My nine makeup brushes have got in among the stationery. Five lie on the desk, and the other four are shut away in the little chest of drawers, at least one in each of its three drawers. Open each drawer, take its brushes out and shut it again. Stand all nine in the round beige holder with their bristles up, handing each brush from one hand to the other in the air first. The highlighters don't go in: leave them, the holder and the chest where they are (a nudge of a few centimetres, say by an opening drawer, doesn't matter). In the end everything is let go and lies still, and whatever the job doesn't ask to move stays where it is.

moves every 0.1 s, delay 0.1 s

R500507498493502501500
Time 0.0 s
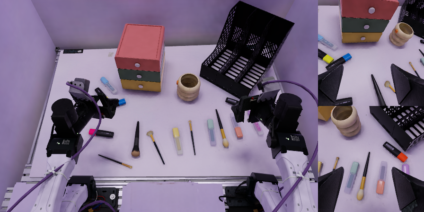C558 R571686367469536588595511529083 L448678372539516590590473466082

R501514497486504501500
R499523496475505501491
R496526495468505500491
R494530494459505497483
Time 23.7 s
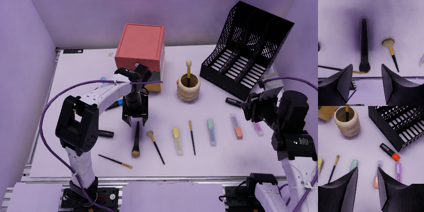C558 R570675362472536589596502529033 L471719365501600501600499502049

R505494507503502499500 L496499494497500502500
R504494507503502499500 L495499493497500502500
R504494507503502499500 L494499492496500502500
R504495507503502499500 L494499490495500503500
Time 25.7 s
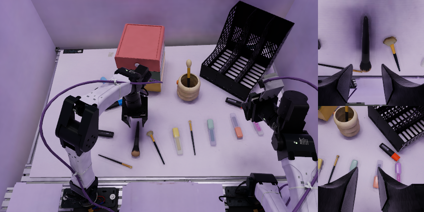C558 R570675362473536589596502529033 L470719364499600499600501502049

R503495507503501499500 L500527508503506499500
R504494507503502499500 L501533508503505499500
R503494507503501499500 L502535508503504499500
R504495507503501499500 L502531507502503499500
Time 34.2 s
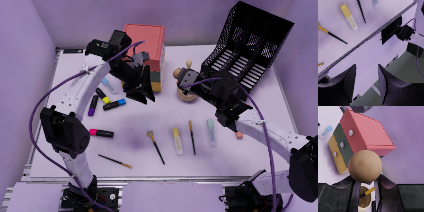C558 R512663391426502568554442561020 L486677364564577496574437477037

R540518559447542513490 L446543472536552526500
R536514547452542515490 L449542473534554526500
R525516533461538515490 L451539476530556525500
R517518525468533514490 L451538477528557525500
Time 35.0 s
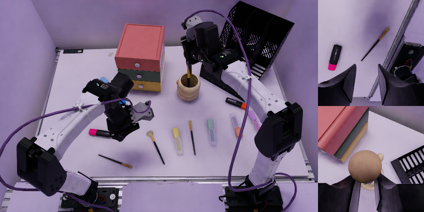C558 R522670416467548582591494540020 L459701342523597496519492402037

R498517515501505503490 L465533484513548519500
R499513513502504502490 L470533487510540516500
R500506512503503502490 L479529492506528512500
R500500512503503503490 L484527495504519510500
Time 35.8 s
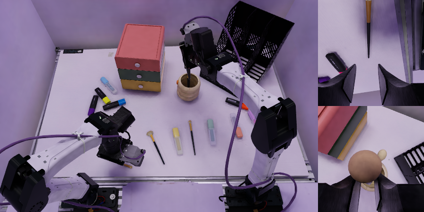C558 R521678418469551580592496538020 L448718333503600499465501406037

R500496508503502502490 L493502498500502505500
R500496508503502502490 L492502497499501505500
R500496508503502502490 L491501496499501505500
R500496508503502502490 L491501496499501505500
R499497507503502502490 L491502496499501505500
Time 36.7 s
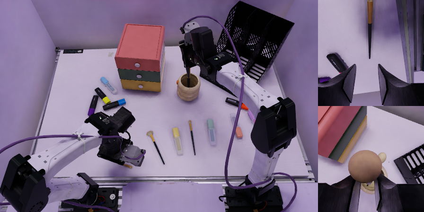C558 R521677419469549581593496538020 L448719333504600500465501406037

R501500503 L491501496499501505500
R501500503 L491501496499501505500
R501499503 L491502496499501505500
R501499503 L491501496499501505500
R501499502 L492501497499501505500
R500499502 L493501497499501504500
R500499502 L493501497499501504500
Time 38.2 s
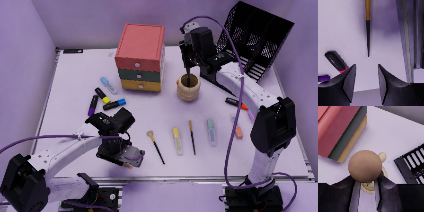C558 R521678419470549581593496537020 L446719333501600500465501406037

R500498502 L499501498
R500498502 L499501498
R500498502 L499501498
R500498502
R500498502
R499498502
R500497501
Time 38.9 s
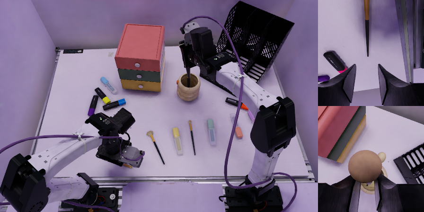C558 R521678419470550582593496537020 L446719333500600500465500406037

R499496501
R500496501
R500496501
R500496501
R498497503503500502490 L503504503501500499500
R498498505504500503490 L505509507502501498500
R498509504505500503490 L507520508503501498500
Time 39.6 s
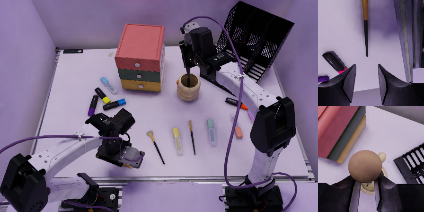C558 R521678420470549582593496536020 L446719332499600499464499407037

R499522502504500503490 L509528510503501497500
R500533498 L508533508503500498500
R500530496503500502490 L507533508503500497500
R499524495504500502490 L507527508503500497500
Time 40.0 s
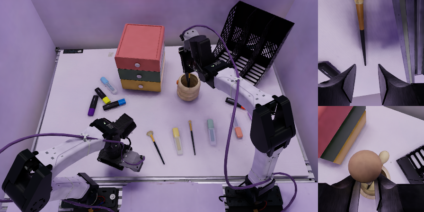C558 R521688420470548582593496536020 L445728331498600498463498407037

R499522494504500502490 L507522508503500497500
R501520493504500502490 L507516509503499497500
R500520492503500502490 L506514508502499497500
R500517493502499501490 L506513507502500498500
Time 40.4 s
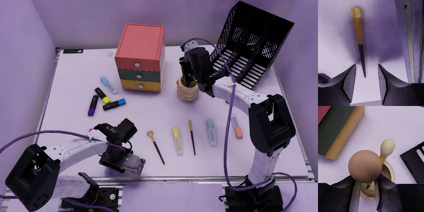C558 R522699418471549582593496535020 L445734331498600499463498407037

R499513494 L505513506
R499509495501499501490 L503513503
R499510494 L502514501500499499500
R499507494 L502514501500499499463
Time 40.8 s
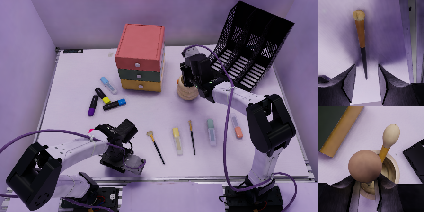C558 R523704417471548583594497535020 L446735332498600500462499407037

R499505495 L502514501499499499463
R499503495 L503512500499499498475
R498502496 L505513502
R498502496 L506512502500499497500
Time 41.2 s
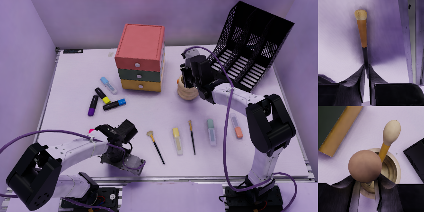C558 R523705416471548583594497535020 L445735332497600500463499407005

R498502496 L506512502500499497500
R499502496499499499516 L506511502500499497496
R499502496499499499516 L506511503500499497496
R499502496499499499515 L506511503500499497496
R499502496 L506511503500499496496
R500498491 L504501501499499497496
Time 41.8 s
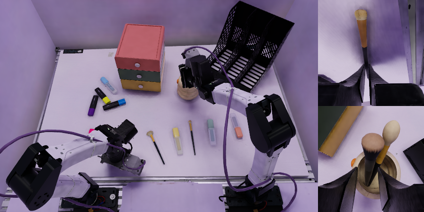C558 R523705416471548583594497535034 L445735332497600500463499407005

R503494487 L502492499498499498496
R506491480497499498500 L501482495497499499496
R509487473497499498500 L501474493496499499496
R510475466 L510459496496495494496
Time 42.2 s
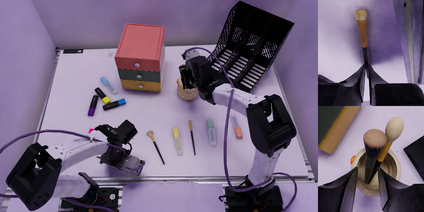C558 R524706415471550582594497535034 L444734330495600498462496407005

R510466460499499500500 L518449499497491488496
R502459453502493507500 L534444507497484478496
R494456448504488513500 L546443512497479471496
R485455440509480523500 L565443526497475459496
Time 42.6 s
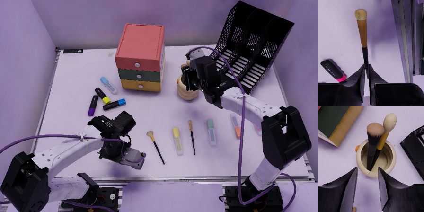C558 R526695405468547582593498537034 L449721332506600498468500405005

R475452435514473530500 L582443537498473450496
R469456425520463535500 L591440544497476443496
R466456419525457538500 L597436549497481438496
R468465416527453535500 L595433550497489439496
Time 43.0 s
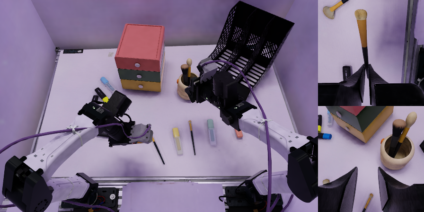C558 R523687385441527576581515557034 L467708341544590503493506400005

R471471415528452530500 L592429549498496440496
R473477429524458522505 L581435544498502448496
R473483440521463516505 L569440539499506456496
R475483462515473511500 L551451531501506467496
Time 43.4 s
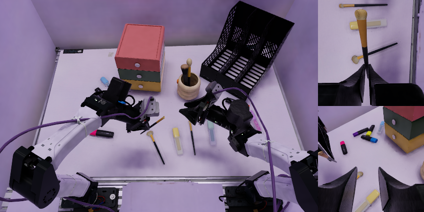C558 R515685364413496549548520586037 L488698352578562503504500400005

R478491476510481506500 L536460525502505476496
R483493486505489503500 L523467518503504483496
R488494493502495501500 L516470514504503487496
R492495497 L510481513504501492496
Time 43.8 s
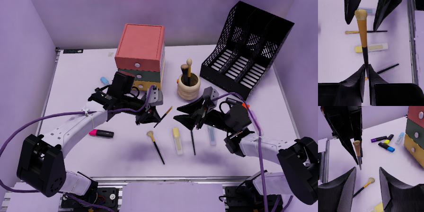C558 R509683358407486533531515594039 L497694356587548499501496400005

R495496500 L506491512504500495496
R497498501 L505492511504500495496
R498500501 L505492511504500495496
L505491510503500495496
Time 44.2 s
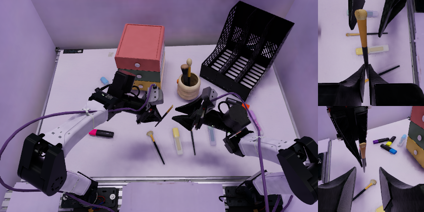C558 R508682357406485532530514594039 L498693357588547499501497400005

L504492509503500496496
L504492509503500496496
L504492509503500496496
L504492509502500496496
L504492509502500496496
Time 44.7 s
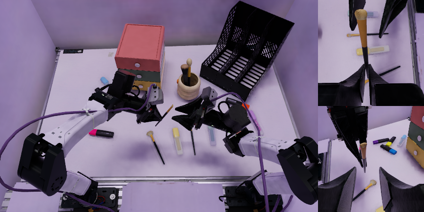C558 R508682357406485532530514594039 L498693357588547500501497400005

R500502500 L504492509502500496496
R500503500 L504492509503500496496
R500503500 L504491509503500496496
L504491508503500496496
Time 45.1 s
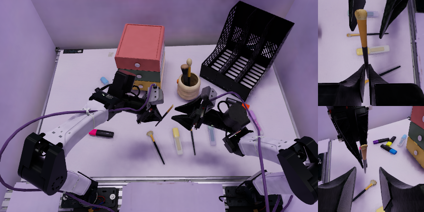C558 R508682357406486532530515594039 L498693357588547500501497400005

L503491508503500496496
L503491508503500496496
L503491507502500496496
R498497501501500502500 L503491507502500496496
R496492502501500504500 L503491507502500496496
R490490504501500505500 L503491507502500496496
R487486504501500506500 L503491507502500496496
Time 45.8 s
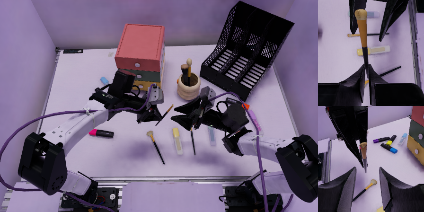C558 R507683358406486532530516594039 L498693357588547500501497400005

R485487505501500505500 L503491507502500496496
R486490505500501503500 L503492506502500496496
R489491505 L504493503502501497496
R492492503501500501500 L503494501
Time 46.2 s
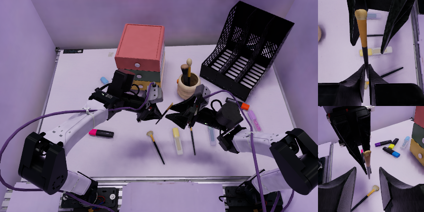C558 R502681359406484531528518594039 L498692359589545501502499400005

R496495503 L503495500
R499499502 L502496500
R500500501500500500461 L502496500
R501500500500500500461 L502496500
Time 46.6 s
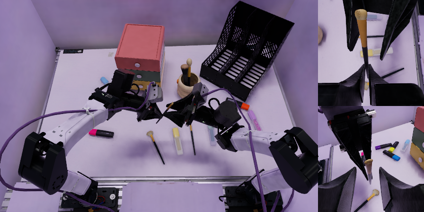C558 R500680360406483531528517594033 L498692359589545501502499400005

R501500500500500500474 L502496500
R500499498501499500495 L502496501
R500499497501499500495 L502496501
R500499497500499500495 L502496501
R500499497 L502496501501500499524
R500499497 L502496501501500499524
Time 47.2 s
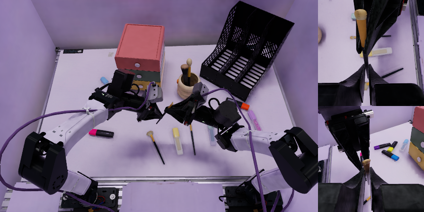C558 R500680360407483532529518594006 L498692359589545501502498400006

R500499497 L502496501501500499521
R500499498 L501497500
R501498498 L501497499
R501498498 L501497499
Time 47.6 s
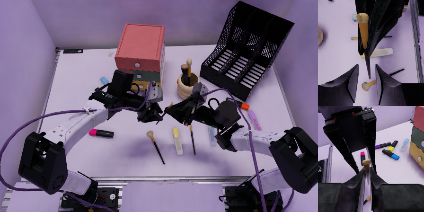C558 R500680360407484532529518594006 L498692359590544501502499400028

R501498498 L501498499
R506500508496504498495 L496491497500502499500
R512502517492510495495 L491484496500503497500
R522498534487519492495 L481485493493498501500
R532491548484528490495 L473489489487493505500
R544482565482537488495 L469498481476485512500
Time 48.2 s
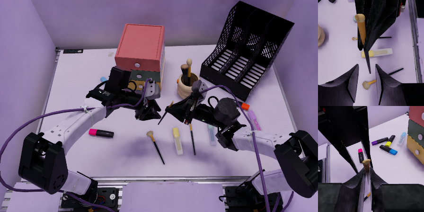C558 R502680364409490540537524590006 L496689360590543501503497400028

R553481573479542485495 L467505474468477518500
R558484577477545481495 L472514468459469523500
R562489578475546478495 L476521463454463528500
R562497574475546475495 L484528461453459531505
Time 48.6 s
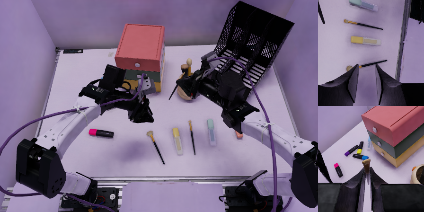C558 R514665385429504571568530566006 L489689355584555504523472407028

R562509570473545472495 L489531461453458533505
R555522561475541470495 L501531472458456536506
R549525553478537471495 L511532484462455538500
R537532543484529475495 L530532499470454541500
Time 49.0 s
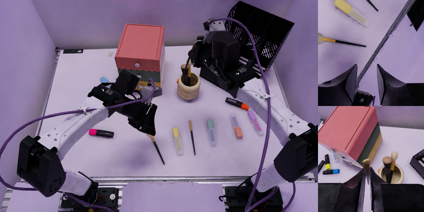C558 R525657408465529589593524529006 L490696345564577500561450438034

R526536537489522480495 L542532508476454543500
R518539527494513486495 L551529518485454542505
R510536522498507492495 L553528523491454542505
R507526515500503495495 L545529521497460537505
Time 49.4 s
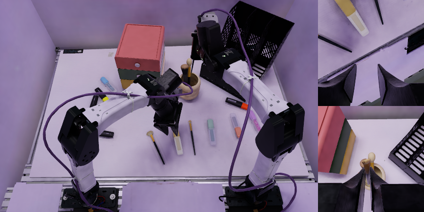C558 R530667419489544589599510507006 L510705348534594497591466476037

R507521511500502497495 L536528518500466533500
R506514509 L518528510501476527500
R506510508 L508524506501484521500
R505506506 L493521500501491517500
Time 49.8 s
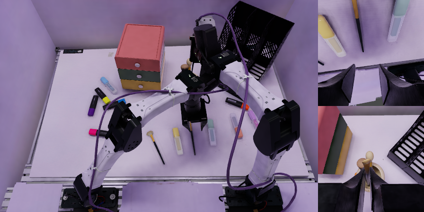C558 R530672420491545589599508506006 L530714356514599501599486504040

R504504505 L487516497500496513500
R504504505 L484509495501499511500
R505504505 L486505496501500509500
R506504506 L486504494500501509500
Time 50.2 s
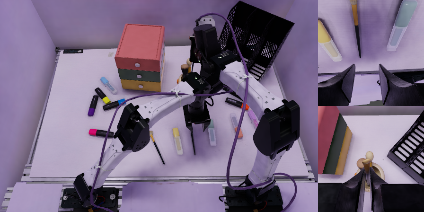C558 R530672420491545589599508506006 L532718356509600501599491509040

R506505506 L486504493500502508500
R506504506 L487504493500502508500
R506505506 L487503493500502508500
R506504506 L487503493500502508500
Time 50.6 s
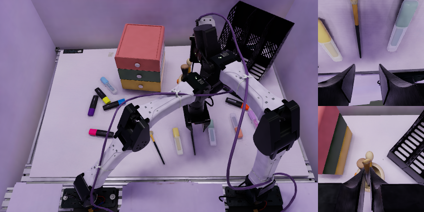C558 R530672420491545589599508506006 L532718356508600501599492509040

R506504506 L487503493500502508500
R505504506 L487503494500502508500
R506504506 L487503494500502508500
R505504506 L488503494501502508500
R506504506 L488503495501502507500
R505504506 L489503495501502507500
R506504506 L488503495501502507500
R506504506 L487503495500502508500
R506504506 L487503495500502508500
R506504506 L487503495501502507500
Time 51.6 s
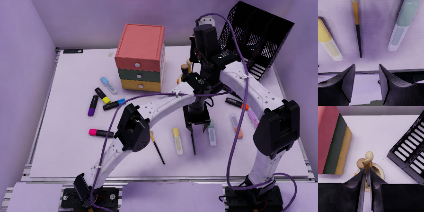C558 R530672420491545589599508506006 L531718356508600500599492509040

R505504506 L487503495501502507500
R506504506 L487503495501502507500
R504504505 L487502494500502507500
R503503504 L487502494501502507500
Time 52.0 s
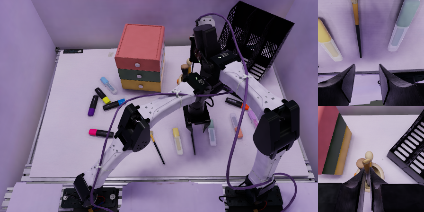C558 R530672420491546589600508506006 L531718356508600500599492509040

R503503504 L487502494501502507500
R503503504 L482511494502503512500
R504503505 L477521494503504516500
R503503504 L478532495503504516500
R503504503 L480542495502504515500
R503504502 L483543497502504512500
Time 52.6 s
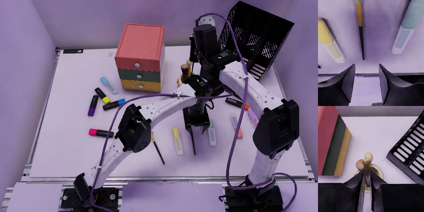C558 R531672421491545589600507506006 L530722355503600501600497508040

R503504502 L486540499502503509500
R503504502 L486533499502503508500
R503504502 L486528498502503508500
R503504501 L486524498502503508500
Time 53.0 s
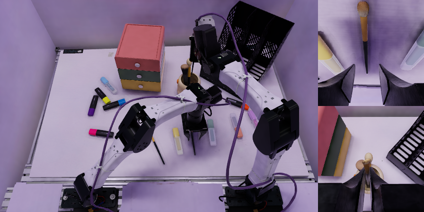C558 R531672421491544589600507506006 L529732354500600500600500507040

R503504501 L485523497502503508500
R503503501 L484524497502503509500
R503502501 L483524496501503509500
R503501501 L483522496501503510500
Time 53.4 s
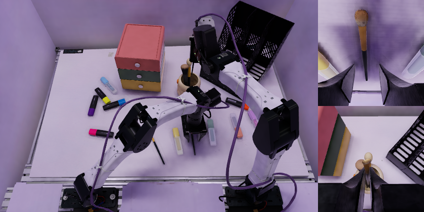C558 R531673421492545589600507506006 L529735354500600500600500507040

R503501501 L482523495501503510500
R503502501 L482523495501503510460
R502502501 L482523495501503510460
R502501501 L482523495501503510473
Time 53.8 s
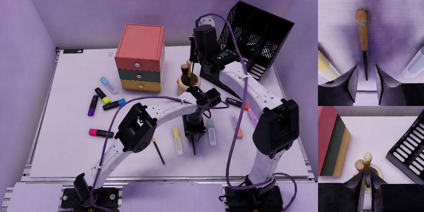C558 R531673421492545589600506506006 L529735354502600500600498507017

L477521494501504513495
L476521493501504514495
L475521495501503514495
L480518496500502511495
L484516497500502509495
L484516497500502509495
L484516497500502509495
L478508494500502512495
L472499492500503515495
L472488492500503515495
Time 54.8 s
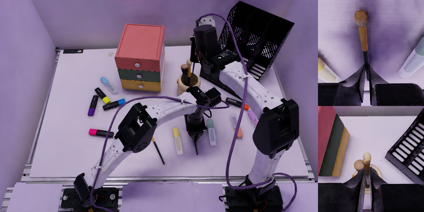C558 R531673422492545589600506506006 L530735354503600500600497507006

L473477492500504514495
L485459493499505504495
L495445493499507496495
L501442496500513485495
